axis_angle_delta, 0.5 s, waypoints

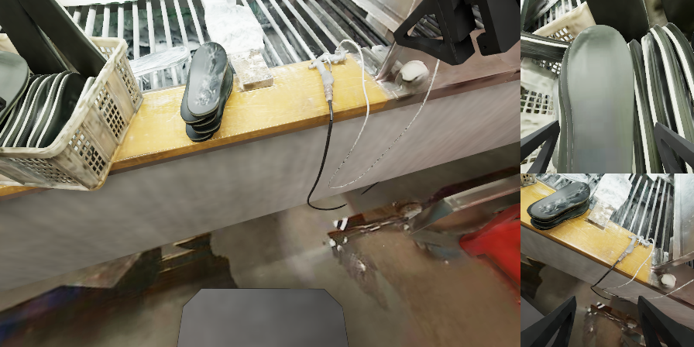R 491 -157 361, 71 25 -66, 58 -74 35, 62. L 585 596 167, 71 30 -64, -2 -90 -44, 97. Base. Camera 217 23 483, 52 -1 -85, 0 -100 1

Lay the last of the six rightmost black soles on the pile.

right position: 0.0 0.0 0.0
left position: 0.0 0.4 -0.8; rotation: 0.20 0.92 0.33 0.5; gripper: 9.9
base: 0.0 0.0 0.0
